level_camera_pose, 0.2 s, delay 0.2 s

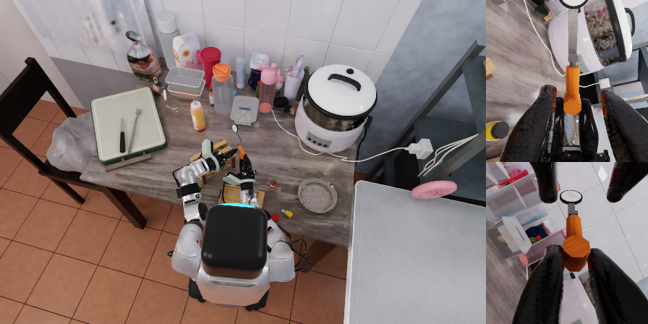R 21 1007 610, -11 -27 96, 45 -87 -19, 20. L -23 979 618, 74 24 63, 45 -87 -20, 38. Camera 1191, 2 86 51, 100 -2 0
R505752403489473596545413481020 L494745405574524563545413480038

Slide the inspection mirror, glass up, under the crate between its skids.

R505751403488471595544413479000
